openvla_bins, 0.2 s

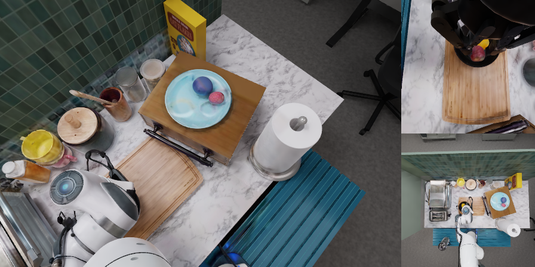R -268 241 809, -1 36 93, -72 -65 24, 45. Camera 938, -1 -35 -94

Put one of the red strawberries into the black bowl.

128 131 136 128 128 128 12
